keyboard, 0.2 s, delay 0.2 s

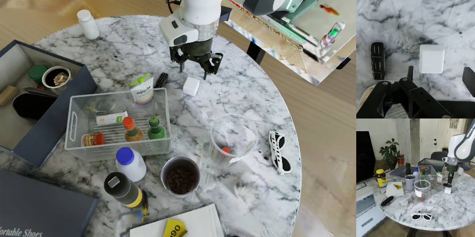R 47 543 432, 0 100 3, 93 1 -38, 71. Camera 630, 0 89 46, 100 0 0

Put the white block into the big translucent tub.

> x1
